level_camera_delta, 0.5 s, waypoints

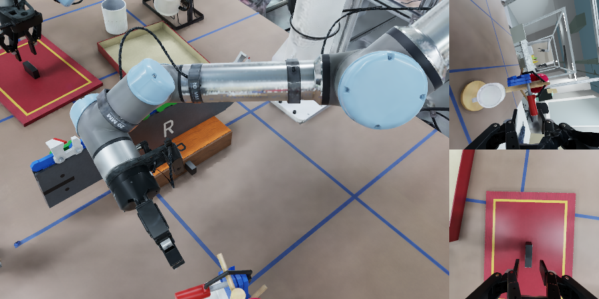R -540 816 1066, 0 100 0, -68 0 -73, 45. L -37 645 328, 55 28 -79, -3 -94 -35, 44. Camera 904, 5 75 66, 100 -7 0

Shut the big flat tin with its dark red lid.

R500500500500500500499 L496501509500500500499
